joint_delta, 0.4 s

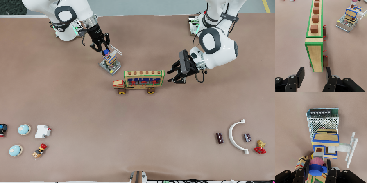R joints 38 -18 5 -167 -52 179 -136, 274 -183 172, 40 32 -86, -76 64 -11, 38. L joints -4 3 -22 -138 -70 141 120, 449 199 182, 2 -70 -72, -100 -3 -1, 48. Camera 861 37 1038, -35 -2 -94, -1 100 -2

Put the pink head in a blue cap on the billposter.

R477505518503487507510463 L500500500500500500500499
